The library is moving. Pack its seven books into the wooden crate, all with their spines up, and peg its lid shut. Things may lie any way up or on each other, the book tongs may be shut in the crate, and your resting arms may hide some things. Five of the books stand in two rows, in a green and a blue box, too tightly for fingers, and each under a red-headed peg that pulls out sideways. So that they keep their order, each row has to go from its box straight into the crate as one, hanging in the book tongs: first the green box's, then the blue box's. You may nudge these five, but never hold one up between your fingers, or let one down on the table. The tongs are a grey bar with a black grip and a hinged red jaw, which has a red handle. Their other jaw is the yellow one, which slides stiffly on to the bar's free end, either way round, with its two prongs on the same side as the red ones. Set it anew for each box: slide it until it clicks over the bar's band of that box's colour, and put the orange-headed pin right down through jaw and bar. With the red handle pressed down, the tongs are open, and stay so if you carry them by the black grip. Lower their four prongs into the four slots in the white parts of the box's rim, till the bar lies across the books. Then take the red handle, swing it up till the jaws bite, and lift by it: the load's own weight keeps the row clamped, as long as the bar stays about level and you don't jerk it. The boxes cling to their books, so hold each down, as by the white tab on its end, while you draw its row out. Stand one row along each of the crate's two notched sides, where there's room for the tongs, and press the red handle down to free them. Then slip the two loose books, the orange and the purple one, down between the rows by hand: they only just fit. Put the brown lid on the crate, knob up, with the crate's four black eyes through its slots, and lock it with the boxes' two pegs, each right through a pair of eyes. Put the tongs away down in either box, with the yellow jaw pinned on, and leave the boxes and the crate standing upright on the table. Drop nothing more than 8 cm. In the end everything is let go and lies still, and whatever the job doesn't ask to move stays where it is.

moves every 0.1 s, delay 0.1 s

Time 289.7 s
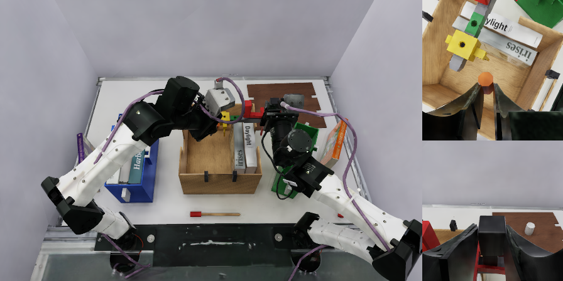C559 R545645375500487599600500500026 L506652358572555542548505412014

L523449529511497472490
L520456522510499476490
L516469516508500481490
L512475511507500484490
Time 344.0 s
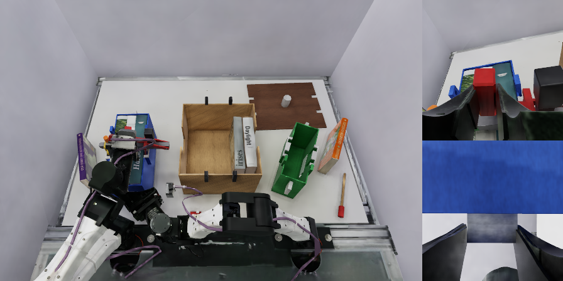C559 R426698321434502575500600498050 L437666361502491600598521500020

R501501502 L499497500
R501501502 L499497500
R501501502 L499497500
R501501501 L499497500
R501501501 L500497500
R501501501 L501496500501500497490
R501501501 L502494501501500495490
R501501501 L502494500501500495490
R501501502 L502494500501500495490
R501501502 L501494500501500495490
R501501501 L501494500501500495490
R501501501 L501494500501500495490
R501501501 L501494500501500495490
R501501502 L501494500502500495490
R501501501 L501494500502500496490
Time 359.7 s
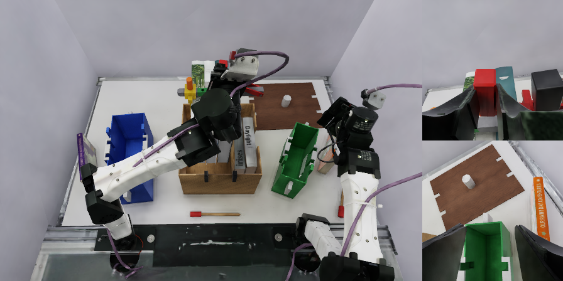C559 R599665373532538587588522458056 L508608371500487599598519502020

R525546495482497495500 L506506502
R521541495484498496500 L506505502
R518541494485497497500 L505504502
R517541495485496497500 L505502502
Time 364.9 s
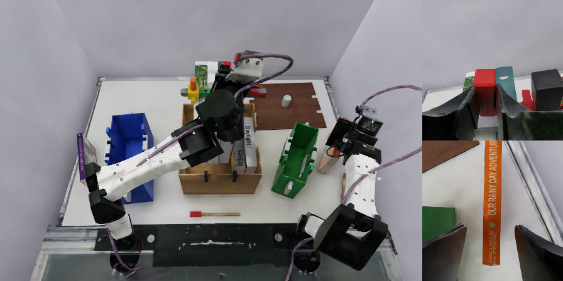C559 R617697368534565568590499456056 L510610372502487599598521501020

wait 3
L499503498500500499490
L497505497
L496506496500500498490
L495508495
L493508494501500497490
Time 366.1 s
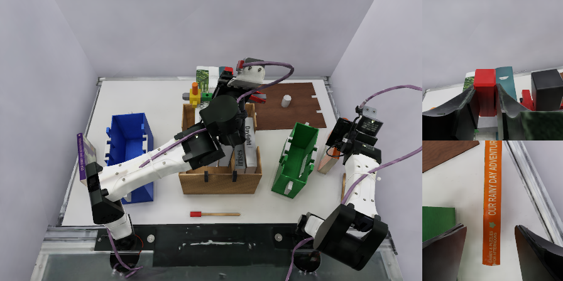C559 R617697368534565568590499456056 L512616372503488599598522500020

L488499494502499495490
L487499494502499495490
L487498493501499495490
L486499493501499496490
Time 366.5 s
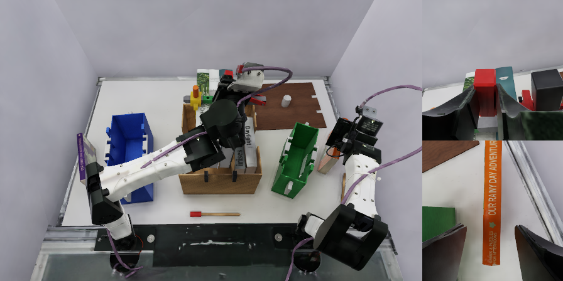C559 R617697368534565568590499456056 L512619372503488599598522500020

L487499493501499496490
L487500493501499496490
L487501494501499496490
L487501494502499495490
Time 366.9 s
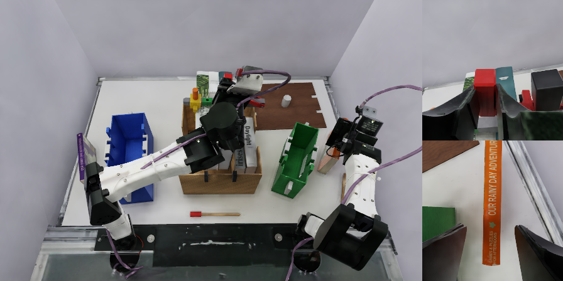C559 R617697368534565568590499456056 L512621372503488599597523500020

L487500494502499495490
L487499494502499495490
L487498494502499495490
L486498493502499495490
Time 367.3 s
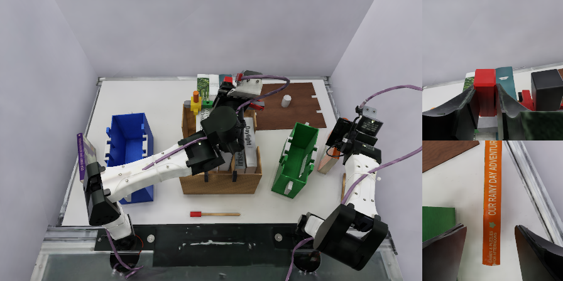C559 R617697368534565568590499456056 L512624372503488599598522500020

L486496493502499495490
L486493493501499496490
L487491494501499496490
L487490493501499496490
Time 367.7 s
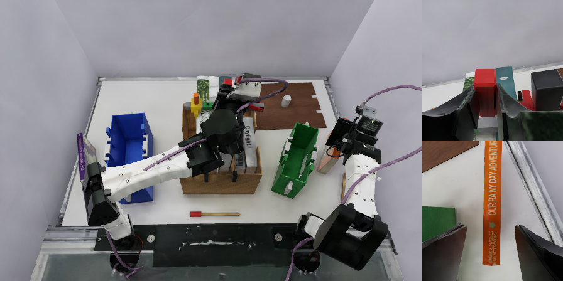C559 R617697368534565568590499456056 L512625372503488599598522500020

L487490493501499496490
L487490493501499496490
L487492494501499496490
L491495496501499497490
L497500498
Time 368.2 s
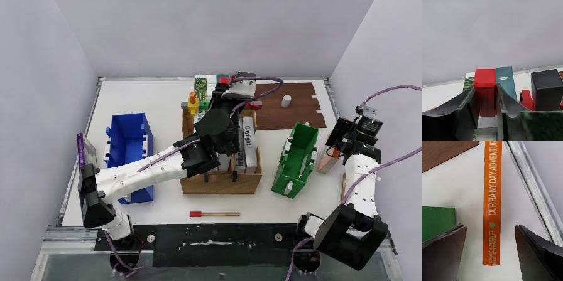C559 R617697368534565568590499456056 L508621370501486599598518501020

L504505501
L507508501
L507507502
L500512502
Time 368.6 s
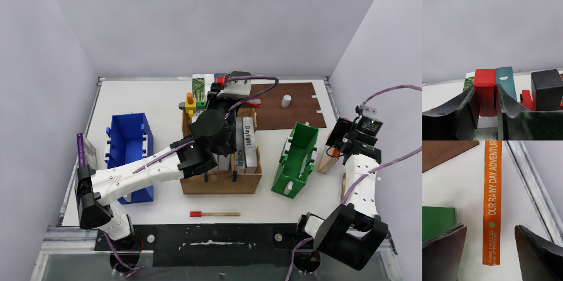C559 R617697368534565568590499456056 L507621369500486599599516502020

L494517503
L489521503
L482517502
L479507500502501497490
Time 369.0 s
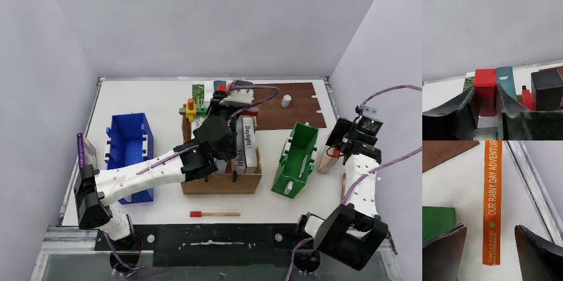C559 R617697368534565568590499456056 L507631370502489599597523501020

L476504500502501495490
L480510501502500495490
L486518503502501496490
L492526504502501497490
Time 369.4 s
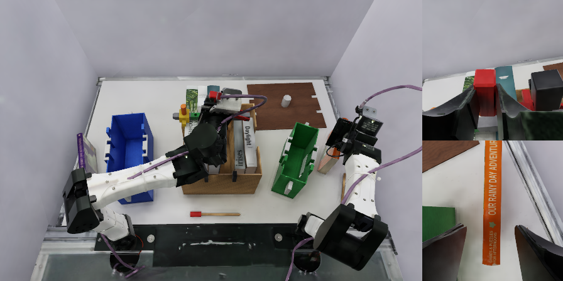C559 R617697368534565568590499456056 L501636369501488599598521501020

L495530504501501497490
L495528504502501496490
L495525503502501495490
L496514503502501495490
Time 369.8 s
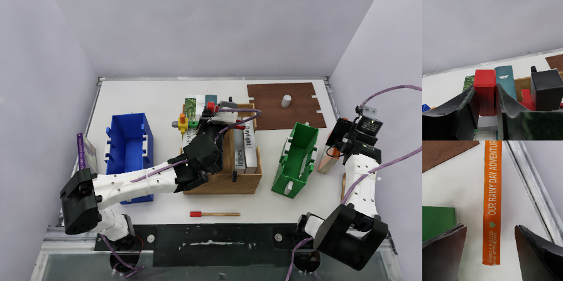C559 R617697368534565568590499456056 L500648369502489599597522501020

L496512503502501495490
L497511504502501495490
L497514504502501496490
L498510504502500497490
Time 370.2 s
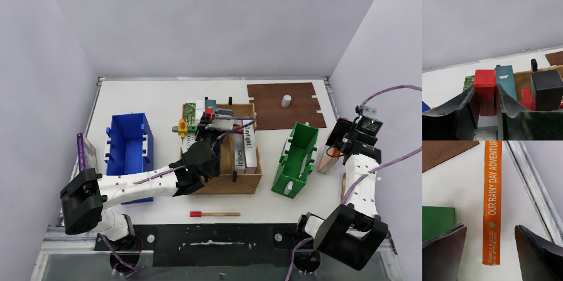C559 R617697368534565568590499456056 L499653368502488599598521501020

L499508504502500497490
L500508505502500497490
L501510505
L501513505
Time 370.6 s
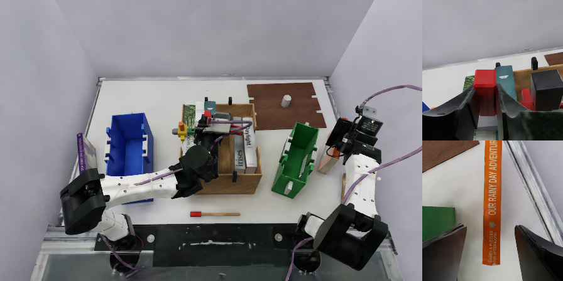C559 R617697368534565568590499456056 L498655368501486599599517501020

L502514506
L501514505
L501513506
L501509506
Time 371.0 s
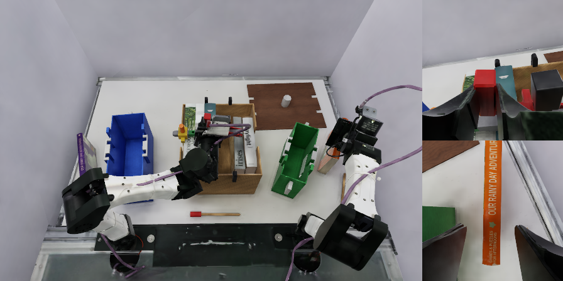C559 R617697368534565568590499456056 L498658368501486599599517501020

L502506506
L502504506
L501504506
L501505506
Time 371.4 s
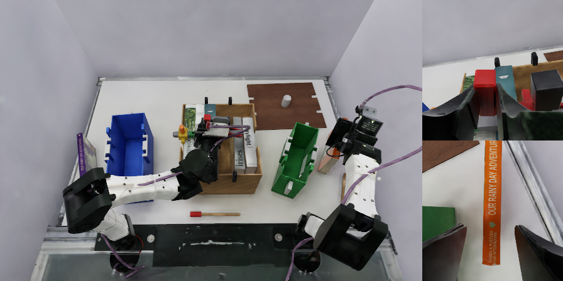C559 R617697368534565568590499456056 L498659368501486599599516501020

L502505506
L502505505
L502503503
L502500501
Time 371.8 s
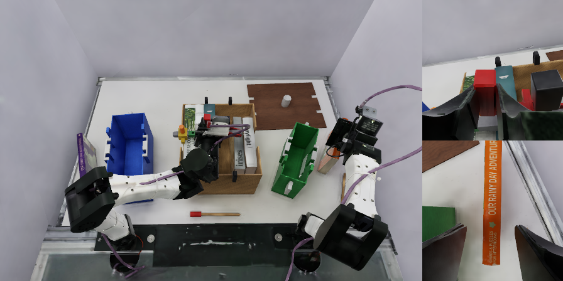C559 R617697368534565568590499456056 L498660369500487599598518502020

L501498500
L501498500
L499500501500501501490
L496501501
L494503501
L492504500499500501490
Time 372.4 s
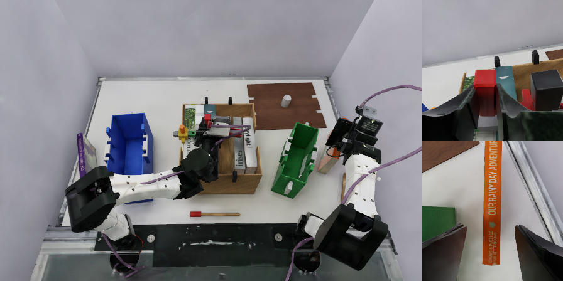C559 R617697368534565568590499456056 L498661370502487599598519500020

L492503499
L492502498
L493503498499499498490
L492504498
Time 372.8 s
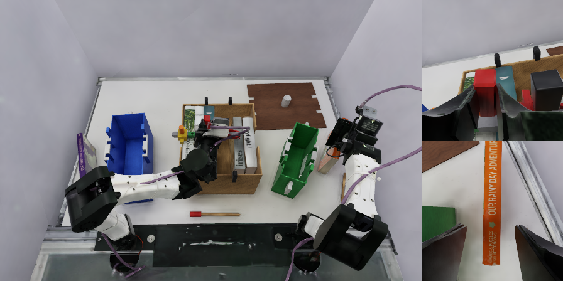C559 R617697368534565568590499456056 L498663370503487599598520500020

L493504497
L494504497
L495503496
L495503496
